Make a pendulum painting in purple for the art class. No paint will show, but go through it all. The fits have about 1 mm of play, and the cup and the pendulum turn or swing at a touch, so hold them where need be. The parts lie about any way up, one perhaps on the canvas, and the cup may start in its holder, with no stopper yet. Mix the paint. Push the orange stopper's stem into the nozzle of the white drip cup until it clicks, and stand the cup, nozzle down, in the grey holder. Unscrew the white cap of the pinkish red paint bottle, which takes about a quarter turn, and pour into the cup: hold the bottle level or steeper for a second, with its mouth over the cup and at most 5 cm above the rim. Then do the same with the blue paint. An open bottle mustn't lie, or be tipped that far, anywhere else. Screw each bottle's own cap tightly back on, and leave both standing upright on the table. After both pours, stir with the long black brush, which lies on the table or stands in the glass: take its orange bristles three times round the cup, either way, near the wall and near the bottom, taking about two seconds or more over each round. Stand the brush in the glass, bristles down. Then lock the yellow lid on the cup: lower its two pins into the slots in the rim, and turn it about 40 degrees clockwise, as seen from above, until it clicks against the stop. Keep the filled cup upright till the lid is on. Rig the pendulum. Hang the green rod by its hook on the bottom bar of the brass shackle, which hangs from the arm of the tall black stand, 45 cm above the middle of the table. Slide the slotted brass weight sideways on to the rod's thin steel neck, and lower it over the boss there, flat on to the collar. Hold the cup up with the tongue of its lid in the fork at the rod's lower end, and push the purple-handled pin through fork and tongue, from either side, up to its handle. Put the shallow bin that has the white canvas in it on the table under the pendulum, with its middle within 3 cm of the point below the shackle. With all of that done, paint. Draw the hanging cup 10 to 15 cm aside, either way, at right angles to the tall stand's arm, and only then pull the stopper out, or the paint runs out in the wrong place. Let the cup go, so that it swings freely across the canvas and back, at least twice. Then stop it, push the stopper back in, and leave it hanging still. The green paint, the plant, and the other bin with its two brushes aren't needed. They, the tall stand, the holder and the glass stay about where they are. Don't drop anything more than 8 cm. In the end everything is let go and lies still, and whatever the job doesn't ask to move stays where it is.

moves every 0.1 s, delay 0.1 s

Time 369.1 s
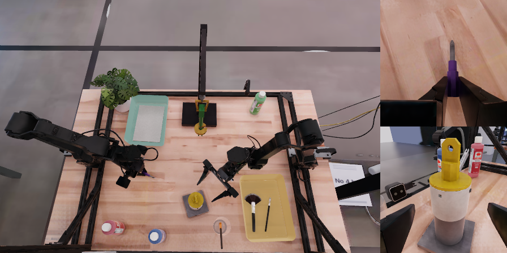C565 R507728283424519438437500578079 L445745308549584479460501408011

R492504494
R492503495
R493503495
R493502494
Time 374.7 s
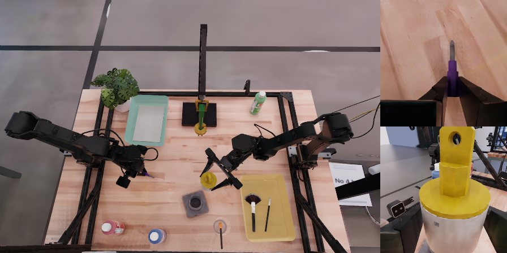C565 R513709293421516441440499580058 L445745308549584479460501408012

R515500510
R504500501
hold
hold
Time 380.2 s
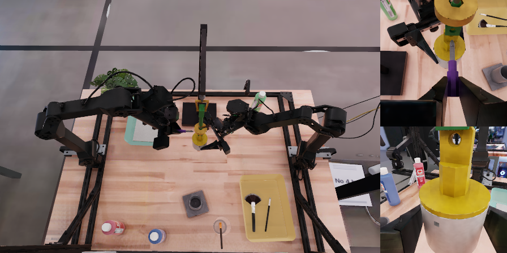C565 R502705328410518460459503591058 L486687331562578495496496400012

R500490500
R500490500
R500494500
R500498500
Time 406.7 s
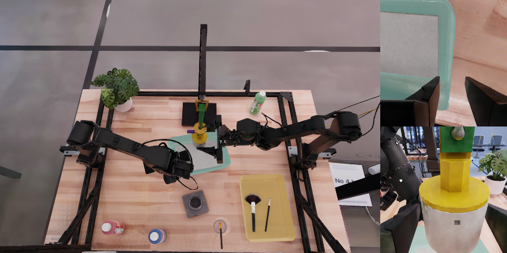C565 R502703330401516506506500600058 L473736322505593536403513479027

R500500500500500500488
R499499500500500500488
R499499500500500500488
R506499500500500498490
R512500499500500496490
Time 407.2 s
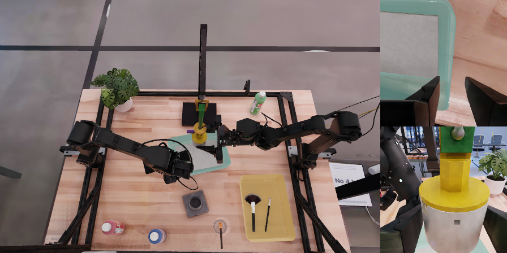C565 R503703330402518506506500600058 L473736322505593536403513479027

R515501500500500494490
R515500500500500494490
R515500500500500494490
R509500500500500497490
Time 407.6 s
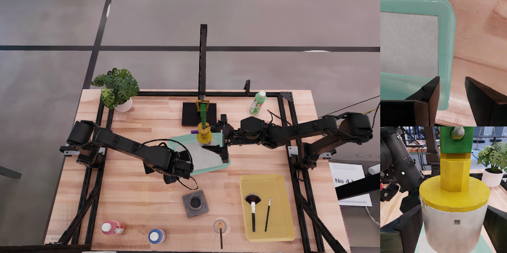C565 R508703330403525506506500600058 L473736322505593536403513479027

R509500499500500496490
R513499499500500495490
R515498499500500494490
R515499500500500494490
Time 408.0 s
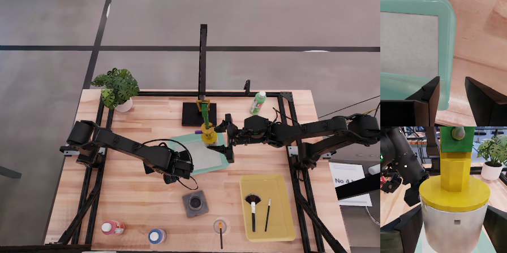C565 R513703330405531506506500600058 L473736322505593536403513479027

R515499500500500494490
R509499500499500497490
R509499499500499496490
R511498500500500495490
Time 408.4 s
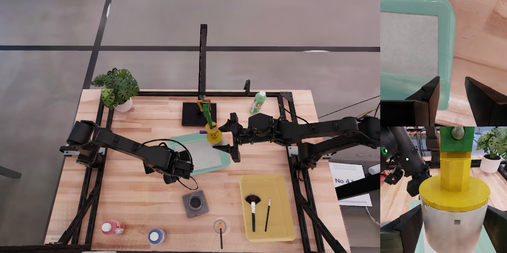C565 R518702329407536506506500600058 L473736322505593536403513479027

R513496500500500495490
R512497500500500496490
R511498499499500496490
R510498500500500496490
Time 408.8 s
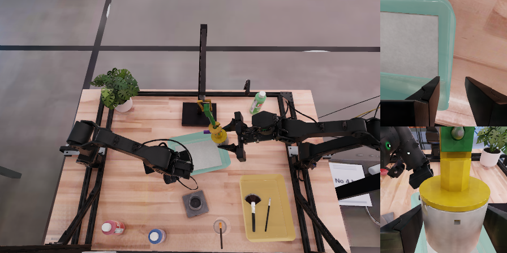C565 R523701329410542505506500600058 L473736322505593536403513479027

R507498500500500497490
R506498500500500497490
R506498500
R506497500500500498490
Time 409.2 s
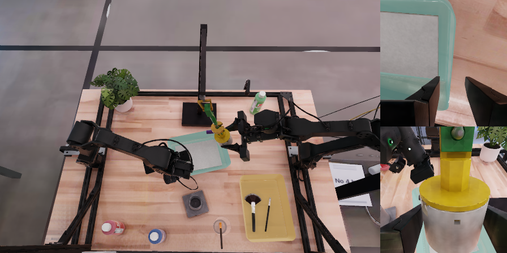C565 R526700329412546505506500600058 L473736322505593536403513479027

R506498500500500497490
R505498500
R505498500500500498490
R504498500
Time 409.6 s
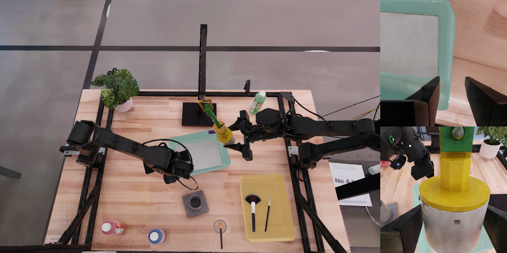C565 R527700329413549505506500600058 L473736322505593536403513479027

R504498500500500498490
R504498500
R505498500500500498490
R505499500
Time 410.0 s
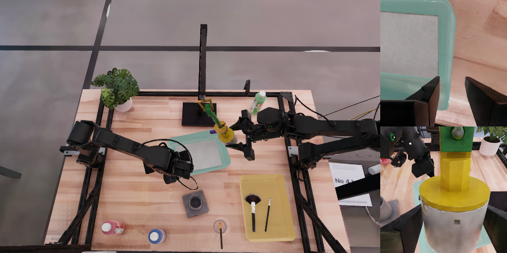C565 R529699329414551505506500600058 L473736322505593536403513479027

R504499500500500498490
R504499500
R505499500499500498490
R504498500
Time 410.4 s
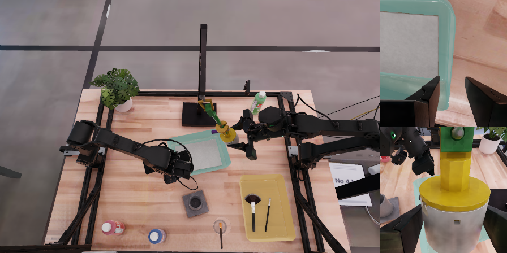C565 R531698329415553505506500600058 L473736322505593536403513479027

R503499500
hold
hold
hold
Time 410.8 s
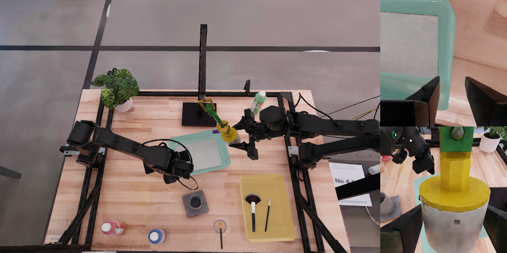C565 R532698329416553505506500600058 L473736322505593536403513479027

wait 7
L501500500498500499500
L505500500494499498500
L511501499489498497500
L517501497484497495500
L522498497480497492500
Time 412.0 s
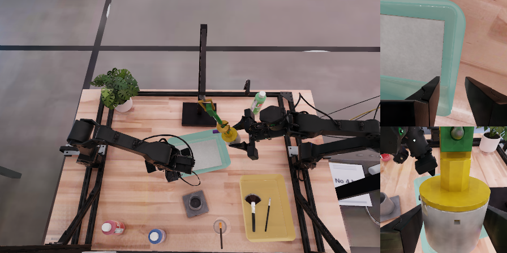C565 R532698329416553505506500600058 L476737321508597523405514474027

L527495498477497490500
L532489501475498487500
L534483503476500485500
L534477507477501483500
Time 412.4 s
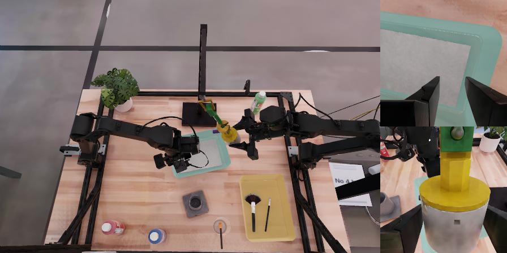C565 R532698329416553505506500600058 L488734321523597491408519465027

L532473509479502482500
L529470512482502482500
L523470513485503483500
L518473512488503485500
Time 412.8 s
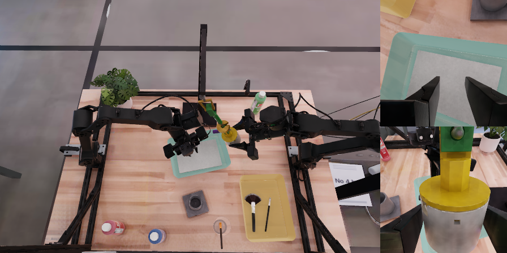C565 R532698329416553505506500600058 L500723325544583466413530460027

L513478510492503488500
L508486506495501493500
L503494503498500497500
hold
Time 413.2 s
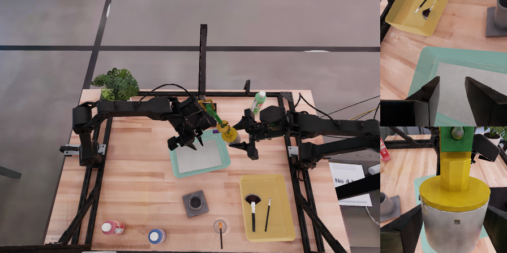C565 R532698329416553505506500600058 L504718328552574458416536459027

hold
hold
hold
L506499501496501497515
L512500503491501494515
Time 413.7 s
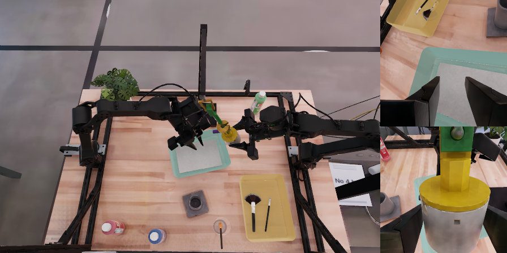C565 R532698329416553505506500600058 L506718328554571455417536458037

L515499504489501492509
L515499504489501492500
L514499503488501493500
L514500503488501493500
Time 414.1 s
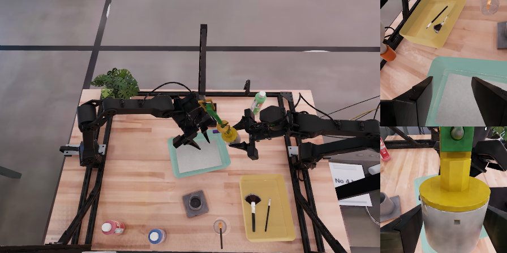C565 R532698329416553505506500600058 L511718329559559445420538454041

L514500504489500493500
L514500504489501493500
L514499505489501493500
L514499504489501493500
